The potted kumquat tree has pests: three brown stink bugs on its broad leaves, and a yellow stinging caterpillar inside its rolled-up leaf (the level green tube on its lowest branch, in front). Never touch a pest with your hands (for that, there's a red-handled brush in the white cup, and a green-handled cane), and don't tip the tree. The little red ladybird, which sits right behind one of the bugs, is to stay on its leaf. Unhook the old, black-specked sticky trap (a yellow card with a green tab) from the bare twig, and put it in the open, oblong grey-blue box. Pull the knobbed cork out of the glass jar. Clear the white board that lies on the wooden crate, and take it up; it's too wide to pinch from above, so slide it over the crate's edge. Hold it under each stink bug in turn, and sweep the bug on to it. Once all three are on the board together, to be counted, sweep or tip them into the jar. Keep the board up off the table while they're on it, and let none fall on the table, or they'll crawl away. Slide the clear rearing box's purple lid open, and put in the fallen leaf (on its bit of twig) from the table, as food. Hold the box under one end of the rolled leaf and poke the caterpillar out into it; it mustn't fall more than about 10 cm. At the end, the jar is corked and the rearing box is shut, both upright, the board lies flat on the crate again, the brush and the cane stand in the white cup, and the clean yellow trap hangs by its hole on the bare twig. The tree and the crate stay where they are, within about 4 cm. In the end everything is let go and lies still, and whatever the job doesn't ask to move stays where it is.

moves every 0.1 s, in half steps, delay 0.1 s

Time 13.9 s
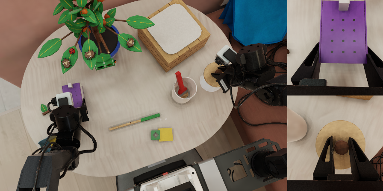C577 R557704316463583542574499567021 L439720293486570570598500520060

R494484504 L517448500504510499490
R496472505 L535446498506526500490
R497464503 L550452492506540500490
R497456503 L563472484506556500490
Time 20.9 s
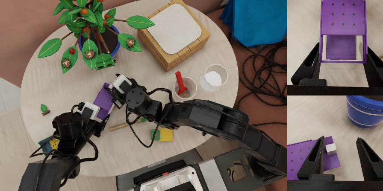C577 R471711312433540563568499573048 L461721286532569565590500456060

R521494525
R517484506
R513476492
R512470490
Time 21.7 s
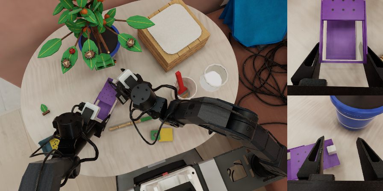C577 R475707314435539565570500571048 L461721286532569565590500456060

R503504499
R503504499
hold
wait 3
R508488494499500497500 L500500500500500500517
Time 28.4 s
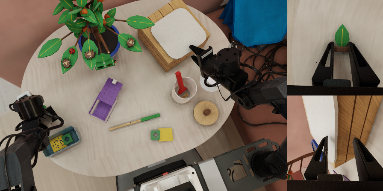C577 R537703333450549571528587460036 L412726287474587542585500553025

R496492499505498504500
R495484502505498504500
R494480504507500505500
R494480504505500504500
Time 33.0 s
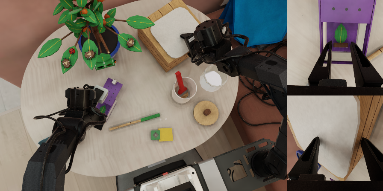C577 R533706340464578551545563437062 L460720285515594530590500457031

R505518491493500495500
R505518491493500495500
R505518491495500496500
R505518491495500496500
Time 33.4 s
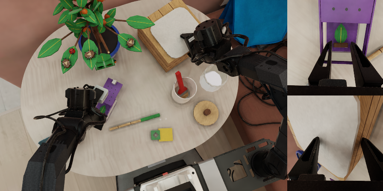C577 R533706340464578551546563437062 L460720285515594530590500457031

R507518492495500496500
R511518487495500496500 L498486499
R515520482493500495500 L497470497
R520520473493500495500 L501450496508500501500
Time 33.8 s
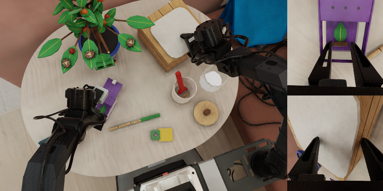C577 R533706340463577552545563437063 L460718284515595529590499457031

R523520466493500495500 L503440497515502501500
R527522461491500495500 L525430494527508501500
R527522461492500493500 L543426494537512503500
R526522463492500493500 L570426495540518502500
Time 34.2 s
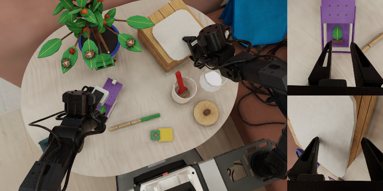C577 R535706337463577553545564438063 L465705284516588545588508453031

R525522466492500493500 L585430501538520501500
R520508473489500494500 L603442514530522498504
R516492478489500494500 L613452523525522494500
R512480483498498499493 L619462541519520490500
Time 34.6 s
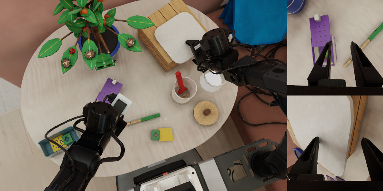C577 R537706334465579551546562436063 L484692286525575561580520443034

R505468491510498508493 L622474550511520487500
R500470500526500518484 L621486565503518480500
R497474508535500525487 L619492572496516471500
R498480506537500526484 L604502578487514459500
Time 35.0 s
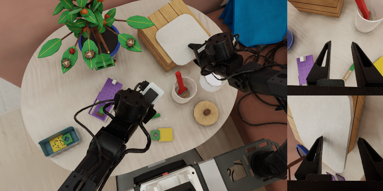C577 R538704333458569559540572444046 L508687297543567560574511434034

R498484506536500524490 L591508579480512450500
R498486506531500522494 L554512564480508461500
R499490504526498518500 L523512549484504473500
R499490502516500510500 L506508524490500486500
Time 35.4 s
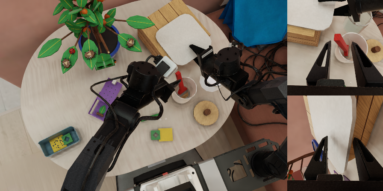C577 R537703333450549571529587460036 L522689308566559546567481428034

R499490502507500505500 L500500513
R497482503505500504500 L498498506
R496480505507500505500 L499500504
R496480505505500504500
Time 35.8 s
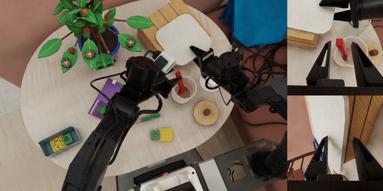C577 R538704333450548571528588461036 L522689309567558546567480428034

R498482506505500504500 L497502503
R499484504
R499488504
R499492502
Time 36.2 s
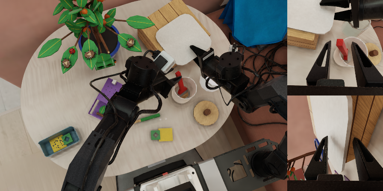C577 R538703333449547572528588462036 L522688309567558546567479429034

R499496502
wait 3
R500498506502498501492 L508512503
R500496511503498503492 L513524505
R500478511512500508484 L521540506
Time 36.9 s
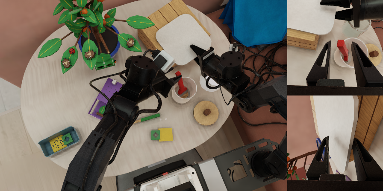C577 R537701334448545573526589464029 L523689310568557547567479429034

R499464508521500514487 L526550505
R499464504522500516486 L527542495
R499472504519500513492 L523530489496502501500
R500490500509500505486 L521510482496502499493
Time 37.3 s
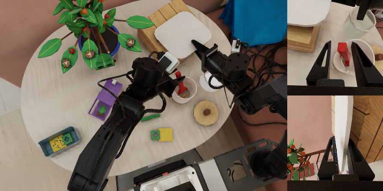C577 R537693336444527578516596478011 L527697311568558545567478429034

R500500500500500500489 L520498480498500499493
L519496477498500499491
L516492478500502500494
L512494485500502500475
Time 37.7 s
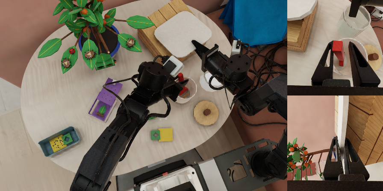C577 R537693336444527578516596478005 L530697307568558544566476429023

L508496490500500500477
L504500495500500500490
L502500494500500500490
L501500496500500500490
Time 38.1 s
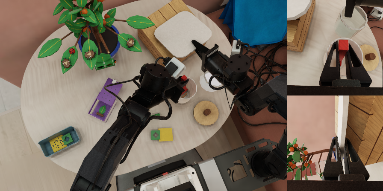C577 R537693336444527578516596478005 L531696307569558544566476429012

L503500497
L503500497
L503500497
hold
hold
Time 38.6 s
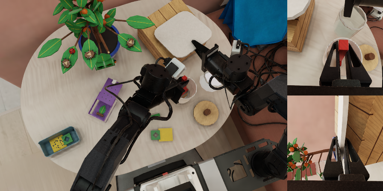C577 R537693336444527578516596478005 L531696306569558544566476429012

hold
L501484496505500504490
L502466494509500505490
L506434494514502507490
L506414496520500509490
L509392493521500506490
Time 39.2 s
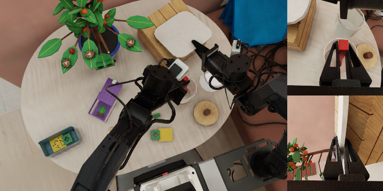C577 R537693336444527578516596478005 L531688305564559549568485429012

L510384491516502504490
R500484500 L506396494512500502490
R500468500 L503412497509496499490
R496454494507506505496 L482418498500480489490
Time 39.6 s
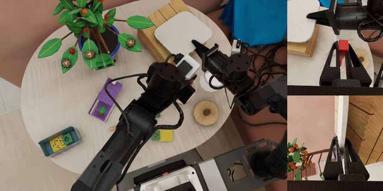C577 R537692336444530578518596476005 L532669303563556554569492428012

R490442492514514509496 L460416498491462478490
R462436465516510514496 L427402495488446468490
R442434443517506519496 L407394494486436463490
R419434418515500522496 L386400491486430461490
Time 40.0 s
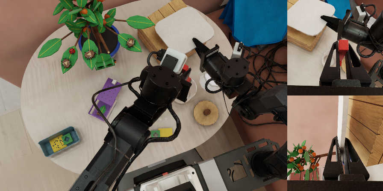C577 R533682332451519585509598483005 L520652302551552569586468460012

R407440403513494524496 L379412493488428462490
R397448395512490519496 L374424489495424462490
R399456396511490517496 L371432488497422461490
R408466412512494508495 L369448487503418463490
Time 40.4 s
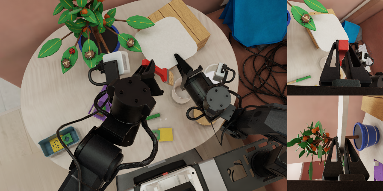C577 R515673313449508586498599490005 L495637300521547586580442512012

R419478431511498500496 L367460491507414469490
R437478463510502497495 L395484496510420478490
R452478485508504496496 L418500503511426487490
R465478502 L459518509510444495490
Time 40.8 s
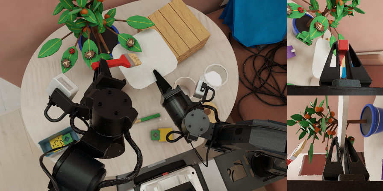C577 R503671305451504587502600496005 L471631298474540588548426547012

R470474506 L490532511508460503490
R482482502 L505538510503482503490
R492486499 L510538512
R496492499 L507526511
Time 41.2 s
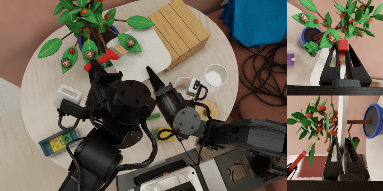C577 R500668306451504587502600497005 L470638300458537583540425553012

R496492499 L506512508
R499494497 L506506508
R499492497 L506504508
R499494497 L504504506
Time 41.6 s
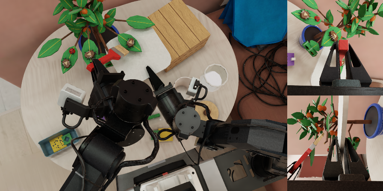C577 R500668306451504587502600497005 L471639301458537583540425553012

R499496497 L502502505
R498498499
hold
hold
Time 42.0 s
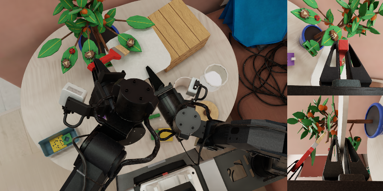C577 R500667306451503587501600497005 L471640301458537583540425553012

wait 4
R497494497 L502504501
R496488494 L503506503
R498492495 L507510505502498501490
R501496498 L508514507
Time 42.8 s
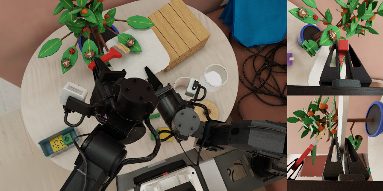C577 R499666305451503587501600497005 L471640302458536584539424552012

L512514508
L510510512
L512506513
L514504515
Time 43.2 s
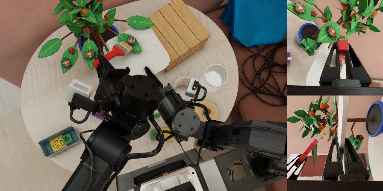C577 R499666305451503587501600497005 L473641305458535584539424552012

L515504516
L517504517
L515504516
L515504518
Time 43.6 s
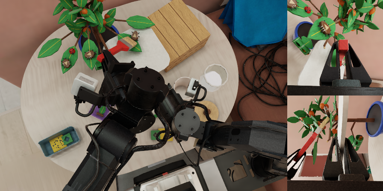C577 R499666305451503587501600497005 L476642308458535584539424552011

L514504515
L511504510
L507502505
hold
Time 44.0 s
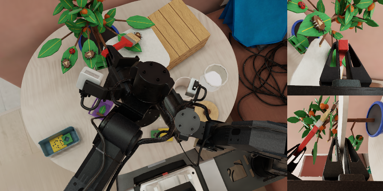C577 R499666305451503587501600497005 L478642310458536584540424552012

hold
hold
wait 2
R495506490502490501496 L496486494
R490514480502480501496 L491472488
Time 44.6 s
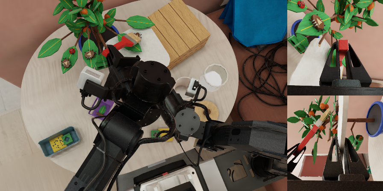C577 R498666304449502586500600498005 L478642310458536583540425553012

R473522469502464501495 L483460489497516486490
R456524463502450501495 L474454491493534472490
R437520467502446501496 L440446489494536464490
R428516476500450500496 L420442491496534463490
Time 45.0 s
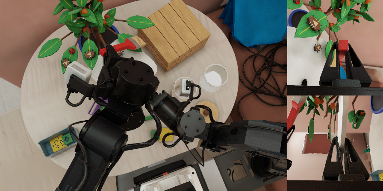C577 R489670295422501563500600499005 L475636308483546587537421549012

R417504487502454501496 L403452497501528468490
R414498497502456501496 L393460502504524472490
R429490509501468503496 L378470503506524477490
R445484516501480503496 L366474505511522483490
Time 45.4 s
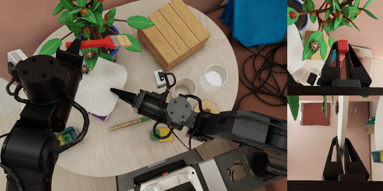C577 R473670292406500535500600500005 L458628309516546587530414540012

R460484516500492500496 L353482507515520493490
R470484513 L351492508519522500490
R483490507 L360516511518522509490
R494496504 L372534514519522518490
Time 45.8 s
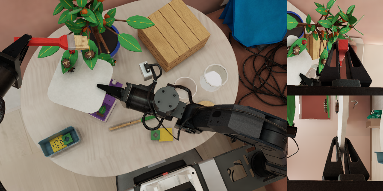C577 R467667294405500532500600500005 L432626309533535588536409522012

L399544509518522526490
L419550507517522529490
L452552504511518523490
L474548501507512515490
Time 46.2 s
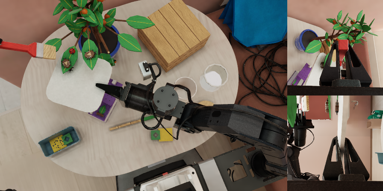C577 R467667294405500532500600500005 L417635311541531586555417504012

L492540497502508507490
L502524494
L508508494
L511502493
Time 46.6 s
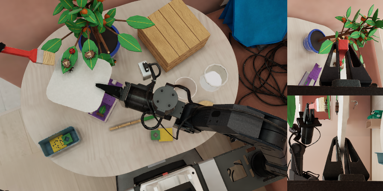C577 R467667294405500532500600500005 L416641311543532584558418502012

L511500493
L512500496
L508498496
L503498497
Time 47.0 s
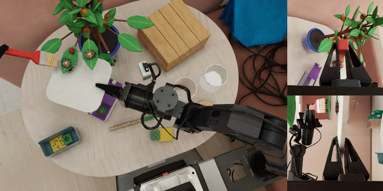C577 R467667294405500532500600500005 L418642311544532584558418501012

hold
hold
hold
hold
hold
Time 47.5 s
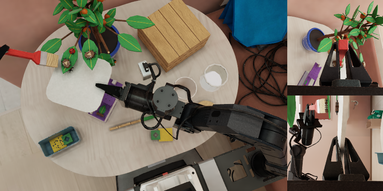C577 R467667294405500532500600500005 L418641311544532584558418501012

hold
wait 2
R499496502 L503502499
R497492503 L504506499
R499494504 L510508497
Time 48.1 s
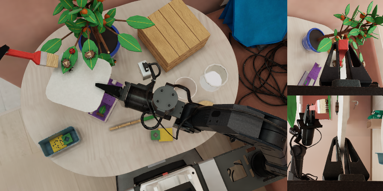C577 R467666294405500532500600500005 L418642310544531584558418501012

L511510498
L516506497
L518502496
L521500495
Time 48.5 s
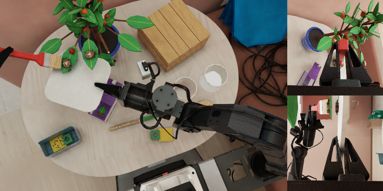C577 R467666294405500532500600500005 L421643310543532584558418501012

L523500495
L522502497
L522502497
L520502497
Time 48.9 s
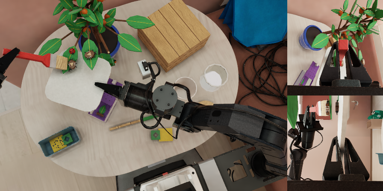C577 R467666294405500532500600500005 L425643309543531584558418501012

L521502495
L518502496
L516502497
L509502499
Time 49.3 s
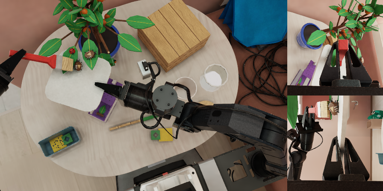C577 R467666294405500532500600500005 L428643308544531584558418501012

L504500499
hold
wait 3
R511500498 L493486502
R524502494 L486472503
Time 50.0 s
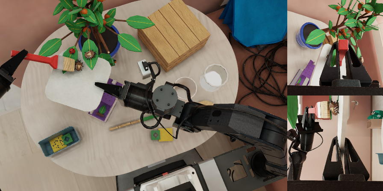C577 R467666294405500532500600500005 L429642308544532584557418502012

R536500489 L477450505501492490490
R541502487 L471438503499486478490
R553502470499492502496 L489434500502486484490
R564504457499486502496 L505432498505488493490
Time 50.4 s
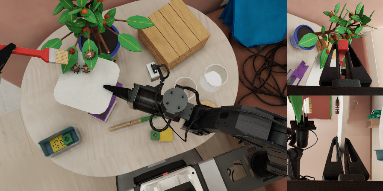C577 R475666291404500530500600500005 L425631308540528587548412506012

R564500457500486500496 L529444496504492508490
R558494461500486500496 L545454493502494518490
R544474471502488501496 L543478494501498522490
R535458481502490501496 L530498494499502521490
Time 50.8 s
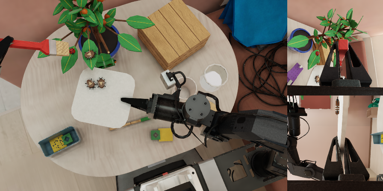C577 R486666283402501519501600499005 L431623307533530589555417508012

R520444490501492503496 L518518498498502512490
R511434500501494503496 L512524502
R499444515 L510520501
R492456527501498503496 L511512500
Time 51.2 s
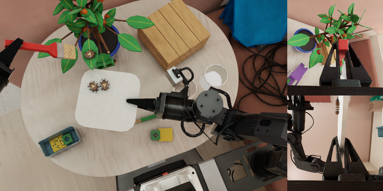C577 R488656283401500514500600500005 L434627307532533589559420509012

R479482546 L511504500
R471496564 L509502499
R466508571 L504500499
R464514570
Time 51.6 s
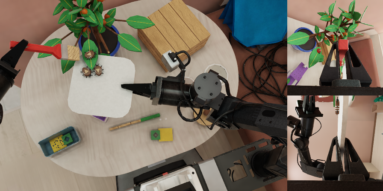C577 R484652293401499513499600501005 L436627307532533589560420508012

R469512551
R474508537
R485506518
R494506506
